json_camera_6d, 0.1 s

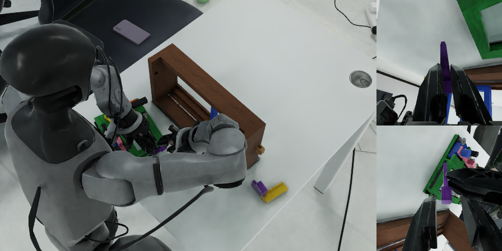R -55 49 1120, -58 15 80, -73 -54 -42, 28. L -85 58 1138, 50 66 56, 8 -68 73, 10. Camera 1054, 0 -55 -84
{"right": {"position": [-0.055, 0.049, 1.120], "rotation": [-0.370, 0.827, -0.422, -0.726, -0.541, -0.425], "gripper": 0.028}, "left": {"position": [-0.085, 0.058, 1.138], "rotation": [-0.863, 0.316, 0.394, 0.084, -0.680, 0.728], "gripper": 0.010}}

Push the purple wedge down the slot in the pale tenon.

{"right": {"position": [-0.058, 0.050, 1.125], "rotation": [-0.372, 0.827, -0.421, -0.727, -0.542, -0.421], "gripper": 0.028}, "left": {"position": [-0.085, 0.058, 1.138], "rotation": [-0.863, 0.316, 0.395, 0.084, -0.681, 0.727], "gripper": 0.000}}
